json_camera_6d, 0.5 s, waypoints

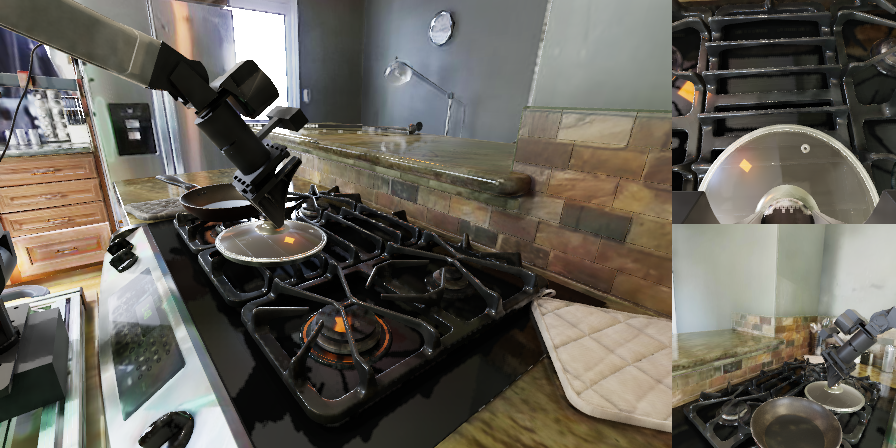R -111 -11 590, 51 62 59, 53 31 -79, 40. Camera 307, 1 -93 -36
{"arm": {"position": [-0.111, -0.011, 0.590], "rotation": [0.674, -0.719, 0.169, 0.532, 0.314, -0.786], "gripper": 0.040}}

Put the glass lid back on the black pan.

{"arm": {"position": [-0.127, -0.118, 0.588], "rotation": [0.618, -0.762, 0.194, 0.598, 0.296, -0.745], "gripper": 0.000}}
